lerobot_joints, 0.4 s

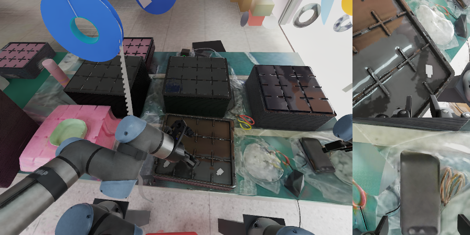R joints -115 -88 -124 -54 93 -32, 346 -622 119, 8 1 -100, 12 -99 0, 87. L joints -105 -66 -141 -51 55 19, 235 -31 179, 1 -60 -80, -62 -63 47, 27. Camera 66 1 750, 53 9 -84, 9 -99 -4
{"right_j1.pos": -114.7, "right_j2.pos": -88.0, "right_j3.pos": -124.0, "right_j4.pos": -54.1, "right_j5.pos": 92.6, "right_j6.pos": -32.0, "right_grip.pos": 100, "left_j1.pos": -105.1, "left_j2.pos": -65.9, "left_j3.pos": -140.9, "left_j4.pos": -51.4, "left_j5.pos": 54.7, "left_j6.pos": 18.8, "left_grip.pos": 31}

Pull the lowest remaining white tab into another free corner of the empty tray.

{"right_j1.pos": -114.7, "right_j2.pos": -88.0, "right_j3.pos": -124.0, "right_j4.pos": -54.1, "right_j5.pos": 92.6, "right_j6.pos": -32.0, "right_grip.pos": 100, "left_j1.pos": -86.8, "left_j2.pos": -52.6, "left_j3.pos": -135.1, "left_j4.pos": -82.9, "left_j5.pos": 52.5, "left_j6.pos": 40.8, "left_grip.pos": 31}
